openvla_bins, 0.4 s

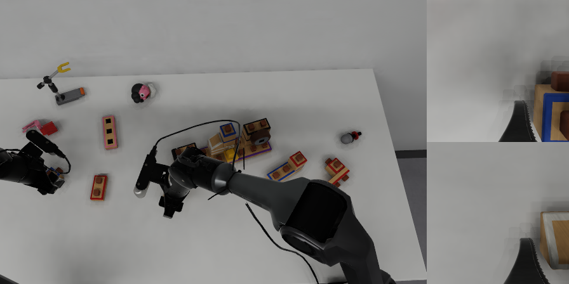R -101 127 853, -25 37 90, 25 -87 42, 50. L -408 86 870, 15 23 96, 80 54 -26, 55. Camera 853, 1 -43 -90

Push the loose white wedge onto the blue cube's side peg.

125 129 133 129 126 128 128 129 129 134 128 128 128 140
